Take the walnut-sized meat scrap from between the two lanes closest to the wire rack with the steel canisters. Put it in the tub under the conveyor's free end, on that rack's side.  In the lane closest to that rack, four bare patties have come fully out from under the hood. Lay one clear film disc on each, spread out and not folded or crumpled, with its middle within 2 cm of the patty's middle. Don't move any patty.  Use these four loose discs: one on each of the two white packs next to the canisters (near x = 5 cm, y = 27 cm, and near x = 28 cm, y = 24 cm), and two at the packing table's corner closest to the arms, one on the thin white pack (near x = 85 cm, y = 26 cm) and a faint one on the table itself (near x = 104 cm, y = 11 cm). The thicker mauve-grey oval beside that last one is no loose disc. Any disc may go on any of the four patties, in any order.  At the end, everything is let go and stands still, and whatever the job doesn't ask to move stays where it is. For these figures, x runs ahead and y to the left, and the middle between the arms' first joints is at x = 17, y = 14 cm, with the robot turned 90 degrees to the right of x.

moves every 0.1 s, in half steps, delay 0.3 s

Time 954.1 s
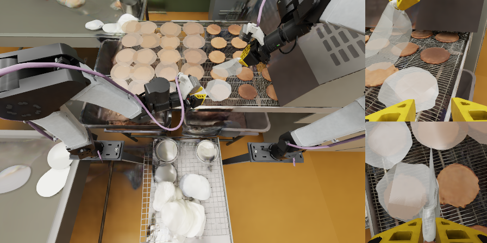C569 R558599355443581514527503596008 L522607326592516535536499407029

hold
hold
hold
hold
hold
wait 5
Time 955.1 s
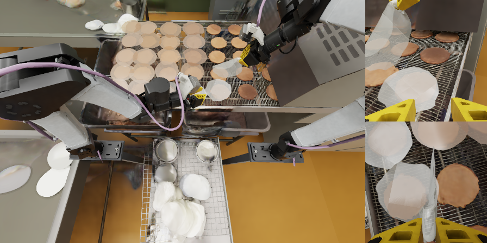C569 R558599355443581514527502596008 L522607326592516535536499407029

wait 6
R509500479498498494500
R519500457497496490500
R530500436497494486500
R534502430497492482500
R539504428497490480500
R538506430497490480500
R540508430497490478500
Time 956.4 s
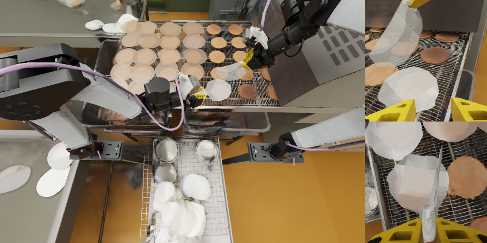C569 R562598346446583511525503597008 L522607326592516535536499407029

R540510430497490478500
R540512430497490478500
R542514430495488478500
R542518430495488478500
R542520432497488478500
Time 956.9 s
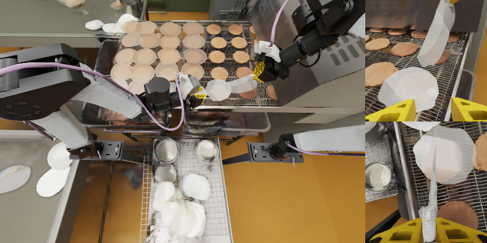C569 R568597332454589507519502598008 L522607326592516535536499407029

R542528434497488478500
R542534438495488478500
R533550454495490482500
R526562468495492486500
R519570479495496488500
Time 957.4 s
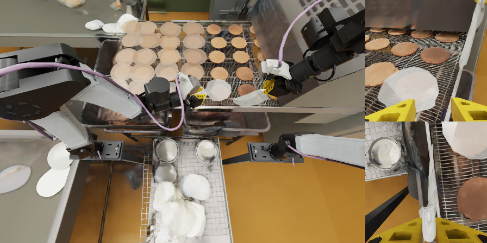C569 R575600318464593505513500599008 L522607326592516535536499407029

R515570489495498490500
R510546493495498492500
R506524492494498494500
R504510498496498496500
R504508498
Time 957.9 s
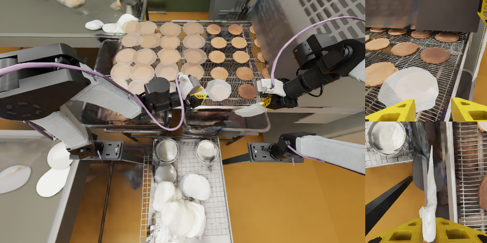C569 R578611312470595502509500600008 L522607326592516535536499407029

R504508498
R504508496
R504508498
R502506498
R500504498
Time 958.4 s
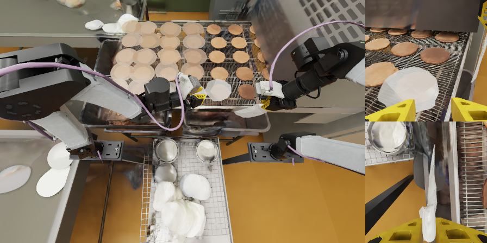C569 R579613312471596502509501600008 L522607326592516535536499407029

hold
hold
hold
hold
R501508522500500498500
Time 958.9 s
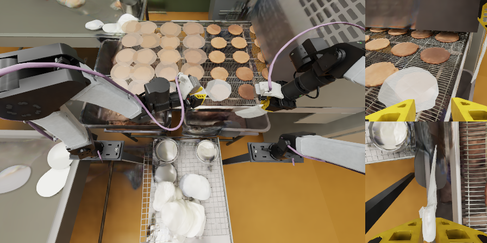C569 R579613312472596501508502600008 L522607326592516535536499407029

R503518544498500496500
R504524566498500494500
R505520580502498492500
R506512595508498493500
R508512597509498491500
R508514595507498490500
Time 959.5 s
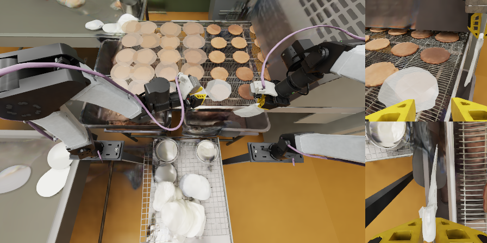C569 R579619318474596496508506599008 L522607326592516535536499407029

R510514595507498488500
R510514593507496488500
R510514593507496488500
R510516591507496486500
R511516589507496486500
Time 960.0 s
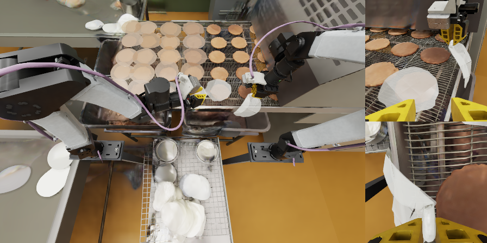C569 R580625334480598496507506600008 L522607326592516535536499407029

R511516587507496486500
R509514585507496486500
R505510580507496486500
R505508574507496488500
R507504555507498490500
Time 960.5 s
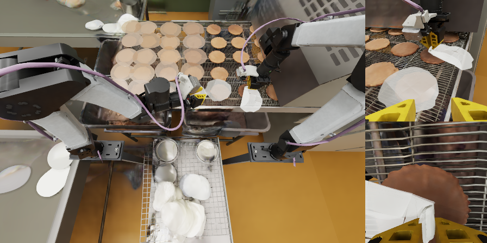C569 R582632349488599495505506600008 L522607326592516535536499407029

R504502536506498492500
R504502526506498494500
R504502526506498494500
R504502526506498494500
R505502524506498494500
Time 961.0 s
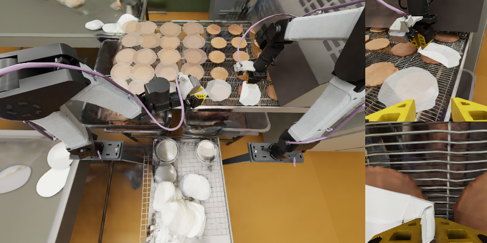C569 R582633356491599495505506600009 L522607326592516535536499407029

R503502520504498496500
R503500514
R501500510
R502502504
hold
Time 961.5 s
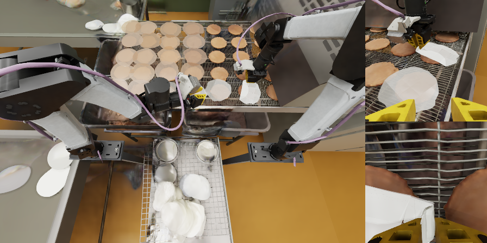C569 R582633358493600496504504600009 L522607326592516535536499407029

hold
hold
hold
R500500498500500500520
R498500498500500500520
R499494490498500502511
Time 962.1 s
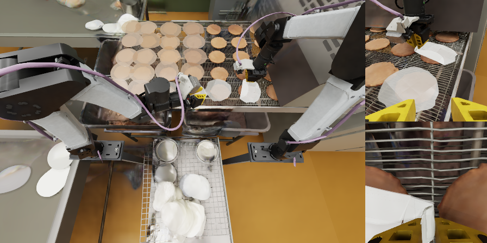C569 R583633359493600497504503600009 L522607326592516535536499407029

R497486490
R495468490498518502500
R495452490498534500500
R494442494502548498500
R492436498506556498500
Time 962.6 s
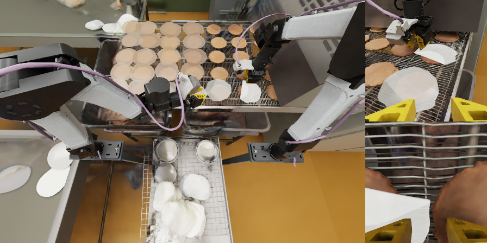C569 R583634360496600498504502600028 L522607326592516535536499407029

R490440493508560498500
R490442495508562500500
R490450493508564500500
R491458491508564502500
R491462487508564502500
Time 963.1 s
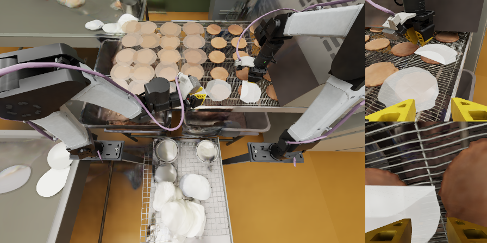C569 R584630358499600495529505596028 L522607326592516535536499407029

R491464483508564502500
R491468477504564502500
R492474471502564502500
R492478469502564502500
R494478468502564502500
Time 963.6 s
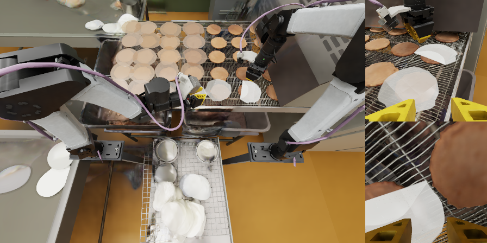C569 R583627358499600499561502579028 L522607326592516535536499407029

R494476468500564502500
R494476470500564502500
R494478470502564502500
R494478468502564502500
R494478468502564502500
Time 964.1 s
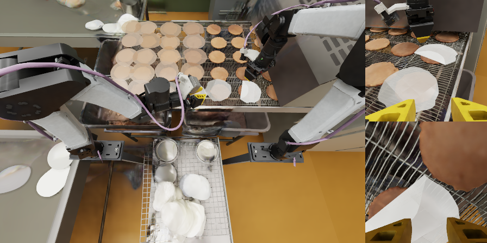C569 R583626356499600499585501553028 L522607326592516535536499407029

R494478470502564502500
R494478470500562502500
R496480470500562502500
R496480474502546502500
R495480476502530502500
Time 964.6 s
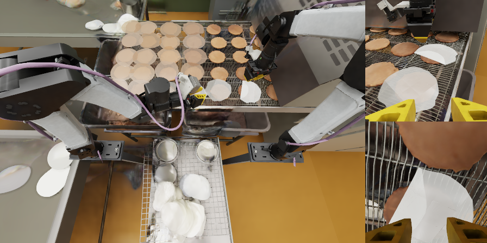C569 R582625354500600500598500520028 L522607326592516535536499407029

R495480478502518502500
R495482480502510502500
R495482480502508502500
R495482480500506502500
R497484488
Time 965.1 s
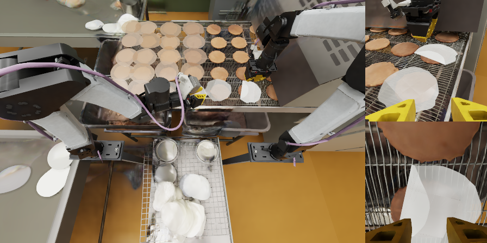C569 R582625352500600500600500499028 L522607326592516535536499407029

R498492492
R498500494
R498502494
hold
hold
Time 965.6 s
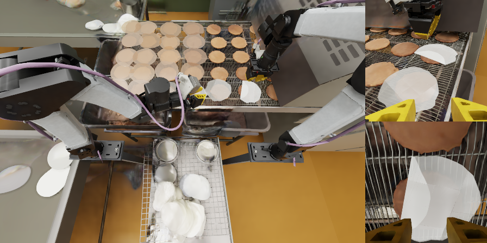C569 R582622350500600500600500496028 L522607326592516535536499407029

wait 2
R496516498
R494534496
R494548494
R492554496
R494540498
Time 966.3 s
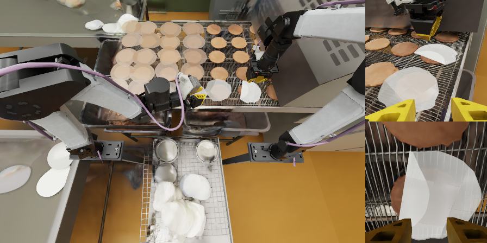C569 R582624349500600499600500496028 L522607326592516535536499407029

R496526496
R498518502
R500518502
R500518502
R498518502
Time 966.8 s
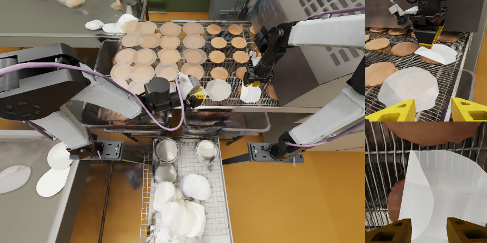C569 R581629348500600500600500496028 L522607326592516535536499407029

R500516500
R500512500
R500506500
hold
hold
hold
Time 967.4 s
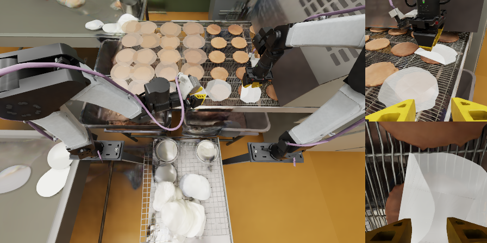C569 R581631348500600499600500496028 L522607326592516535536499407029

R500510502
R500518502
R502520502
R502518500
R502512500
R502508498
R502504498
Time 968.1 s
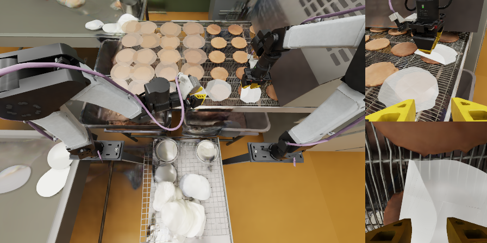C569 R581634349500600499600500496028 L522607326592516535536499407029

hold
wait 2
R502502498500500500495
R500502498500500500495
R502502498500500500494
R502502498500500498494
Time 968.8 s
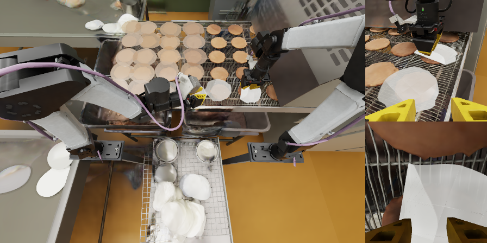C569 R581635349500600500600500496027 L522607326592516535536499407029

R504502498500500498494
R506500498500500496494
R508500498500500496494
R506502498500500496494
R504502498500500498494
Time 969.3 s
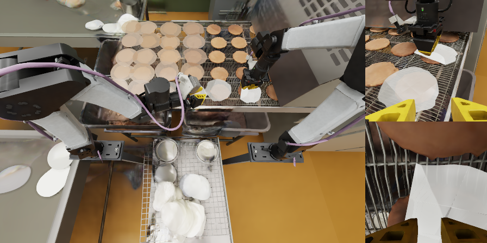C569 R580635349498600500600502496017 L522607326592516535536499407029

R504502498498500498495
R502502498498500498495
R500502498498500500495
R500502498498500500495
R500502498498500500495
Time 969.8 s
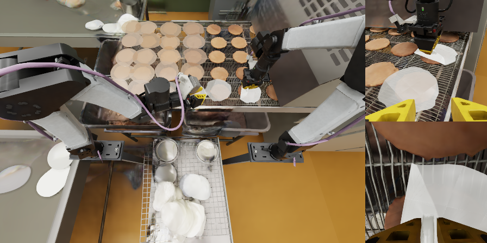C569 R580635349499600500600501496011 L522607326592516535536499407029

R500502498498500500507
hold
hold
hold
R500496498496500500500
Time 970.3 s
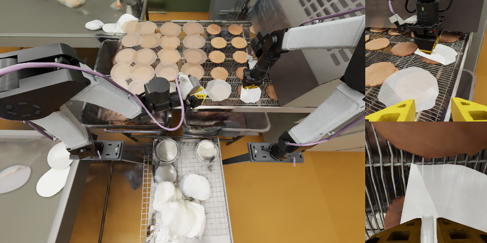C569 R580635349499600500600501496011 L522607326592516535536499407029

R498490498492500500500
R496484504488504501500
R494478508486506501500
R489472517490512503500
R483466523492518505500
R476462531496524506500
R470462532500530508500
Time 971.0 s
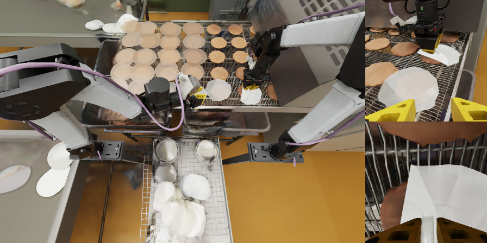C569 R581634347501600491600499495011 L522607326592516535536499407029

R466468532502532508500
R464470528502534506500
R470476526504526506500
R475480520506516506500
R481482519506508506500
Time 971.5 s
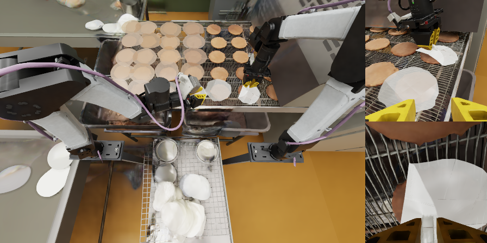C569 R579630348499599484598497480011 L522607326592516535536499407029

R483482519506504506500
R483482519506502506500
R483482519506502506500
R485486515504500504500
R492492507
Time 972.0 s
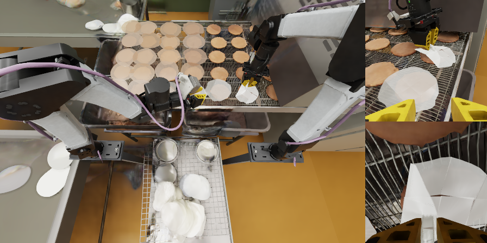C569 R577629349498599483596497472011 L522607326592516535536499407029

R496496504
hold
hold
hold
hold
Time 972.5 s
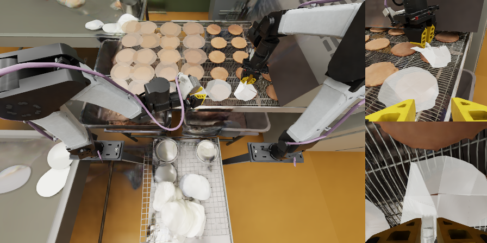C569 R575627351496599485596500471011 L522607326592516535536499407029

hold
R510506497502488500500
R520510493504478500500
R527518490506470498500
R531524484508464497500
R531520484512468495500
R533514486516472495500
R529506490516480495500
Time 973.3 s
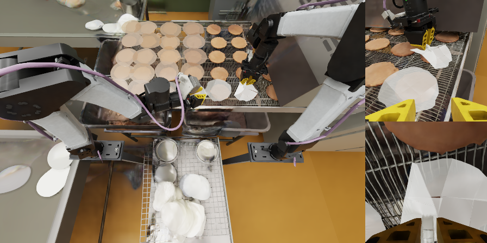C569 R576630351496599486598502480011 L522607326592516535536499407029

R525504492512486493500
R523504491508492495500
R523504491506494494500
R521502491504496494500
R521500491502498494500
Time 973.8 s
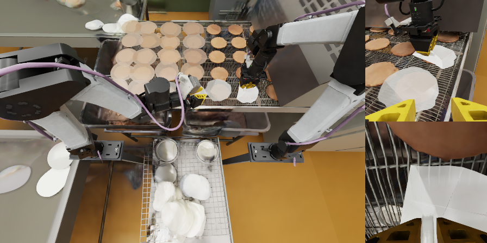C569 R577634349497600492600503493011 L522608326592516535536499407029

R521500491502498494500
R521500491502498494500
R521500491502498494500
R521502491502498494500
R518502493500500494500
R514502495
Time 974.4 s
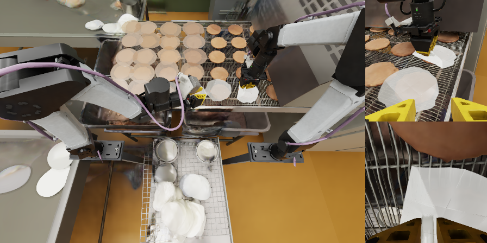C569 R577635349496600494600503495011 L522608326592516535536499407029

R510502497
R508502498
R508502498
R506502498
R504502498
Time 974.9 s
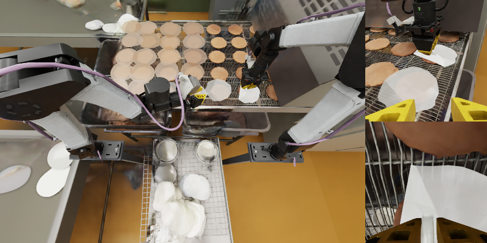C569 R579634349498600495600502496011 L522608326592516535536499407029

hold
hold
hold
R500498500497500490500
R500496500493500480500
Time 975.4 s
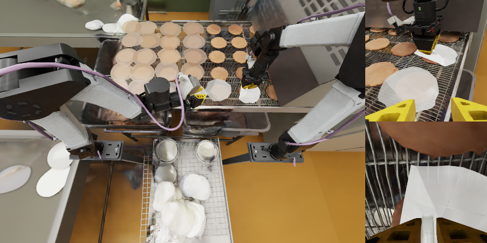C569 R579634349499600495600501495011 L522608326592516535536499407029

R498494504492500469500
R487494515492500465500
R479494521492500463500
R477494521494502462500
R475494520496502462500
R475494520496502462500
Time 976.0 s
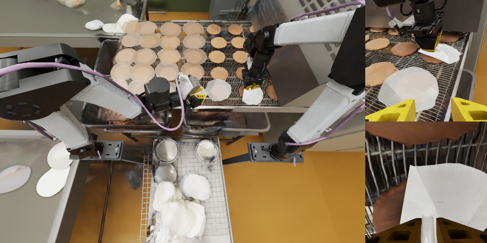C569 R583633347520597486598480497011 L522608326592516535536499407029

R475496520496504462500
R473496522498504464500
R469498522502504466500
R469498522502502468500
R469500520505502480500
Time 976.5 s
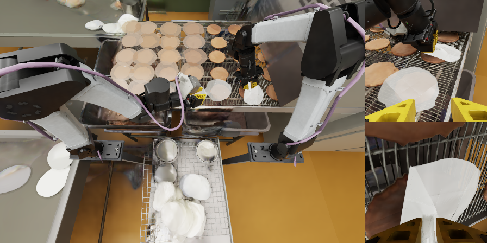C569 R583632347548584476587451503011 L522608326592516535536499407029

R471504518510502493500
R471502514510504501500
R471504512508502504500
R469504510506502506500
R469506508504502506500
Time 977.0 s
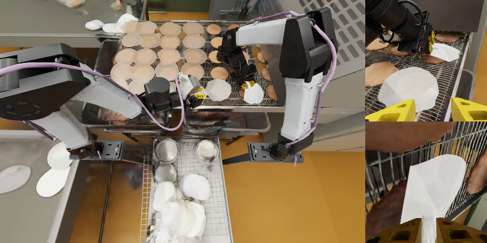C569 R583631348561575475578438504011 L522608326592516535536499407029

R472506504504502506500
R480506499
R488504497
R492504498
R496502498
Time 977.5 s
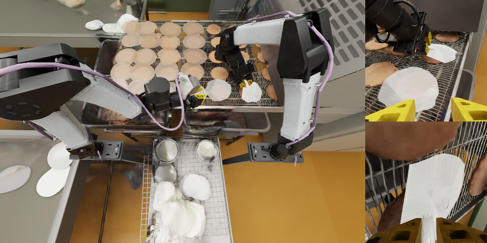C569 R580631350561576478578438502011 L522608326592516535536499407029

hold
hold
hold
hold
hold
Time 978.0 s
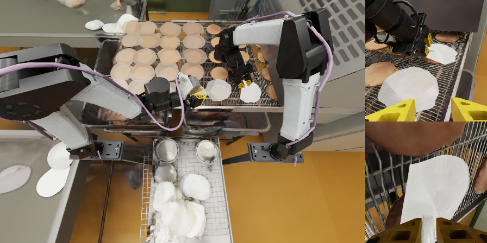C569 R579631350559577477579439501011 L522608326592516535536499407029

R500496500
R502492500
R502486500500498502500
R504480500
R506474498502498506500
R506468500503498510500
R508460500507498516500
R510452499509498521500
R516450495508498525500
R522454493507500524500
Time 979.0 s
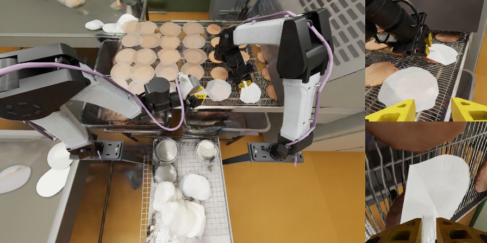C569 R578631349558578477581441501011 L522608326592516535536499407029

R525454490506498526500
R523454489506496528500
R523448487508492535500
R521446489510488537500
R519448485508486537500
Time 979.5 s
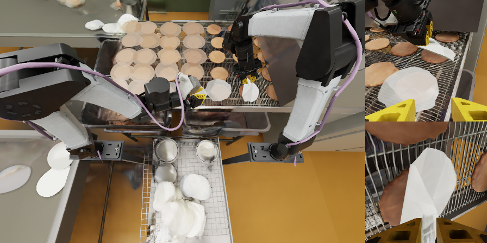C569 R579624350545587481588453498011 L522608326592516535536499407029

R517450485506482536500
R513454485504478534500
R509456485504474532500
R507456484504468532500
R505458482504462530500
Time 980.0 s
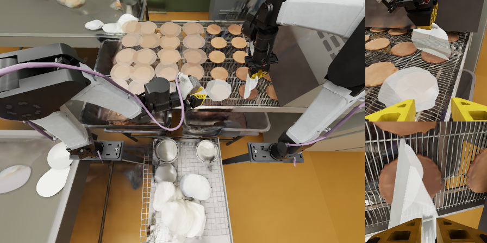C569 R582615349526596488596474500011 L522608326592516535536499407029

R505462482502456526500
R505468482501452524500
R503476480499448520500
R505480480499444516500
R501482478501436512500
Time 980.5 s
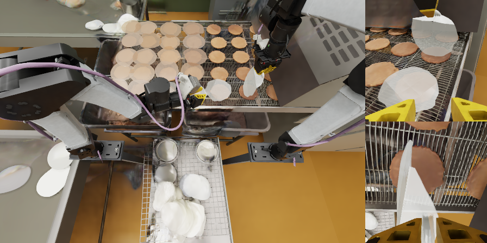C569 R583608348510599494598491517011 L522608326592516535536499407029

R504484474499430510500
R502484472500426508500
R500486474500422508500
R498488472500422508500
R496490472500422506500
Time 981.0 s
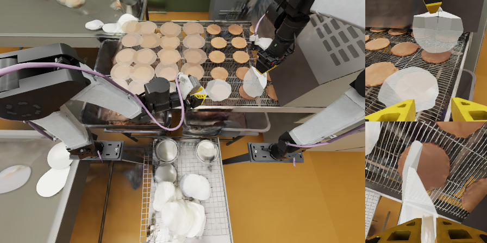C569 R582605346504600495584499554011 L522608326592516535536499407029

R494492472500426504500
R492492471500428504500
R492492469500432502500
R494492470500434502500
R494492472502436502500
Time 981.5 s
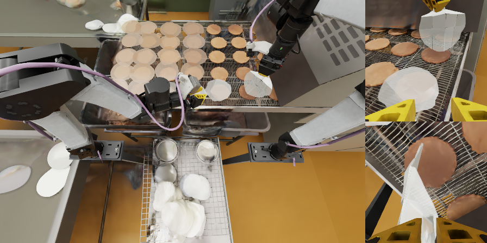C569 R582605344503600495557503582011 L522608326592516535536499407029

R494492472502438502500
R497494478502454500500
R501494484502470500500
R505496488502482500500
R505496488504490500500
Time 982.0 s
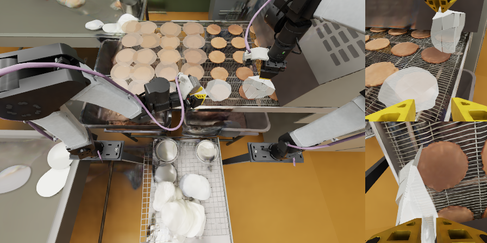C569 R580604340504600494524505597011 L522608326592516535536499407029

R505496488504492500500
R505494488504494500500
R504494492
R502496496
R502500496
